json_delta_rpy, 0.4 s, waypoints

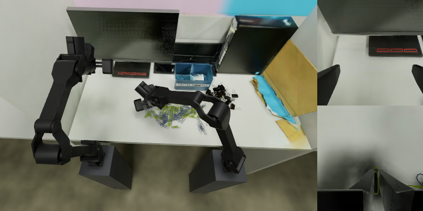R 317 76 14, 47 17 -87, 34 -94 0, 4. L 353 313 262, 74 2 -67, 1 -100 -2, 86. Camera -181 14 830, 51 2 -86, 4 -100 0

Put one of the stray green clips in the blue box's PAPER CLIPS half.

{"right": {"position": {"x": -1.5, "y": -2.5, "z": 10.9}, "rotation": {"roll": -0.1, "pitch": 0.4, "yaw": 0.3}, "grip": 0.00}, "left": {"position": {"x": 0.0, "y": -0.2, "z": 0.0}, "rotation": {"roll": 0.0, "pitch": -0.1, "yaw": -0.1}}}
